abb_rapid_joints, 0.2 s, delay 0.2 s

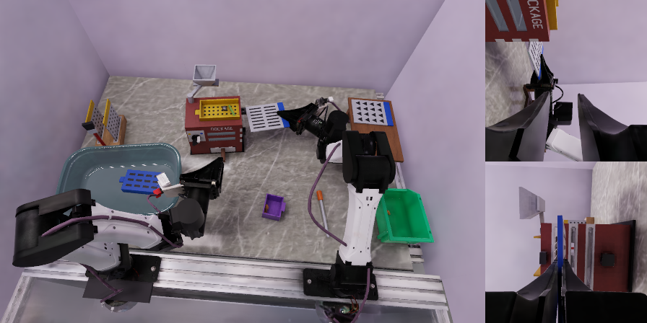R joints 2 134 69 67 -49 90, 509 -129 119, 61 79 2, 3 1 -100, 4. L joints -67 84 21 62 -66 -91, 257 54 191, 100 -1 0, 0 0 100, 26. Camera -104 -37 849, 49 3 -87, 7 -100 1
T_ROB_R: MoveAbsJ [2.0,134.5,68.7,67.0,-49.3,90.2], vmax, fine, tool0;
T_ROB_R: g_MoveTo 3.9;
T_ROB_L: MoveAbsJ [-67.1,83.8,21.0,61.7,-66.5,-90.9], vmax, fine, tool0;
T_ROB_L: g_MoveTo 25.9;

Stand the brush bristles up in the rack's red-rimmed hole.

T_ROB_R: MoveAbsJ [2.8,135.9,69.2,65.6,-48.5,89.7], vmax, fine, tool0;
T_ROB_R: g_MoveTo 0.0;
